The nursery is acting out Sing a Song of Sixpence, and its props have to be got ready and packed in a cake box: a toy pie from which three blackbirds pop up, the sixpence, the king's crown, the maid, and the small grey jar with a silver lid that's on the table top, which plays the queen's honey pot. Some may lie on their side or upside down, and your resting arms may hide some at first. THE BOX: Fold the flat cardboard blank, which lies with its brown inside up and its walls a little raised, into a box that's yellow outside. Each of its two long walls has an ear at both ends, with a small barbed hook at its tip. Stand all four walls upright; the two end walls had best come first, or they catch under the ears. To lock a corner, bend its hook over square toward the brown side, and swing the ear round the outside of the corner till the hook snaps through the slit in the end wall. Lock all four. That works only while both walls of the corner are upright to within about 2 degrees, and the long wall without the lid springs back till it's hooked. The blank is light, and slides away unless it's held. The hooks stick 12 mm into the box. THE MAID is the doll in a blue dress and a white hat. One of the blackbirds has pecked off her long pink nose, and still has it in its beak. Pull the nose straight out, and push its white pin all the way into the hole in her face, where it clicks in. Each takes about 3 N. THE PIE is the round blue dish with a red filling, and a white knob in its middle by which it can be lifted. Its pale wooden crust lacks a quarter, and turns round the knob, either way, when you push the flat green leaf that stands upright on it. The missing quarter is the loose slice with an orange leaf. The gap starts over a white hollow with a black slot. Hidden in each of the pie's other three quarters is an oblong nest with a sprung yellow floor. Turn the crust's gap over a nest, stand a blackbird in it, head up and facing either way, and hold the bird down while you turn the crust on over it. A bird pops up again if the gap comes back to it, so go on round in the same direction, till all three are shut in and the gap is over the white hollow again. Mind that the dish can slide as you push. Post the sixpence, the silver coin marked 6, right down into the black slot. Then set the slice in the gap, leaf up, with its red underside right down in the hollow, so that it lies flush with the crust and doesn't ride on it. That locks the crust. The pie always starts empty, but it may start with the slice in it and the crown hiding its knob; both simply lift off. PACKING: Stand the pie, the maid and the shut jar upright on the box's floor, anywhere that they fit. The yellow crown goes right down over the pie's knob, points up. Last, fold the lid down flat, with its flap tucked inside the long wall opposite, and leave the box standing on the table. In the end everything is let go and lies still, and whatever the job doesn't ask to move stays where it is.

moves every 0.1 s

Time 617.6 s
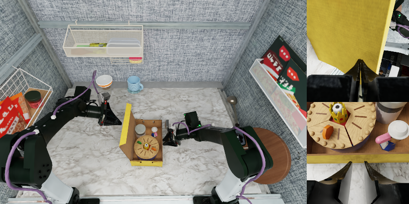C550 R515690341410543502504504600021 L464650347589542514543410499000

R502500509503502499500
R501498507503501500500
R501498506
R501499505
R501499505
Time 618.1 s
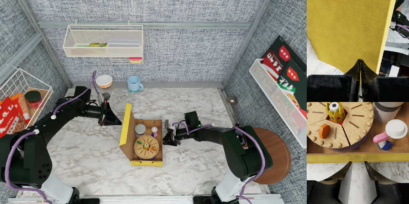C550 R515690342410544503504502600021 L464650347589542514543410499000

R501499505
R501499505 L514498495
R501499504 L528496491500498501500
R502499504 L530496490
R502499504 L535498491501498503500
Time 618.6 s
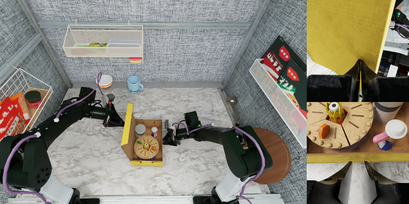C550 R515690342410544503504502600021 L471650344590542513543410500000

R501499504 L534498498503496504500
R501499504 L539503501502496505500
R501499504 L541506500502496507500
R502499504 L540511501502496510500
R502499504 L539515501502496513500
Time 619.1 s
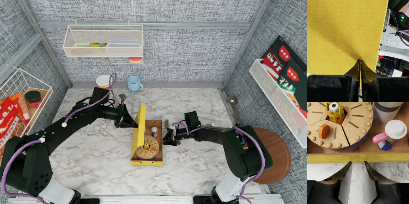C550 R515690342410544503504502600021 L485651343587548513549413498000

R501499504 L537520503502495516500
R502499504 L536524506502495518500
R502499504 L532529506502495519500
R502499504 L527530506501495519500
R501499504 L518526506502494516500
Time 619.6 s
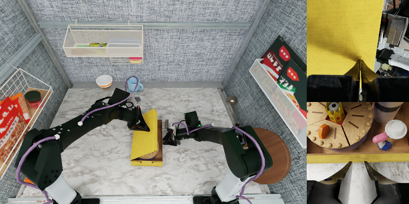C550 R515690342410544503504502600021 L498659343576563512564423497000

R501499504 L513524506502494515500
R501499504 L510522506502494513500
R501499504 L509523506502495513500
R501499504 L509523506502495512500
R501499504 L505518506502495509500
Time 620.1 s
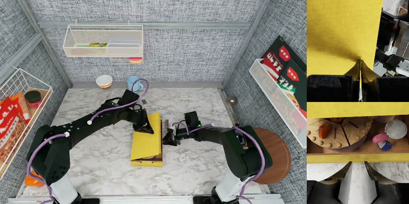C550 R515690342410544503504502600021 L502664342569572513572431497000

R501499504 L503517506503495508500
R501498504 L503516506502495508500
R501498503 L504518506502496509500
R500498502 L505520505502496509500
R500499502 L504519505503496509500
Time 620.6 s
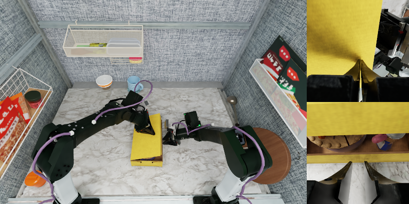C550 R515690343410544503504502600021 L504667342565575512575434498000

R500499502 L502515505503496508500
R500499502 L501513506503496507500
R500498501 L500512505502496506500
R500498501 L500511505502496505500
R500498501 L500511505503496505500
R500498501 L500511505503496505500
R500498502 L500511505503496505500
R500498502 L500510505503496505500
